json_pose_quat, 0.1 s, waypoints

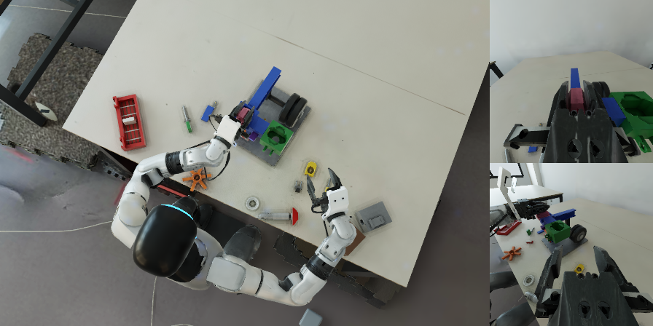R 333 -253 222, 74 65 -20, 66 -75 0, 57. L 436 5 210, 99 -15 -1, -15 -99 -2, 26. Camera 27 -169 1398, 21 9 -97, 41 -91 0
{"right": {"position": [0.333, -0.253, 0.222], "rotation": [0.225, -0.724, -0.272, -0.592], "gripper": 0.057}, "left": {"position": [0.436, 0.005, 0.210], "rotation": [0.044, 0.708, -0.061, 0.702], "gripper": 0.026}}

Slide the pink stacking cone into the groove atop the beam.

{"right": {"position": [0.334, -0.252, 0.223], "rotation": [0.226, -0.727, -0.270, -0.589], "gripper": 0.058}, "left": {"position": [0.439, 0.006, 0.213], "rotation": [0.042, 0.709, -0.059, 0.701], "gripper": 0.000}}
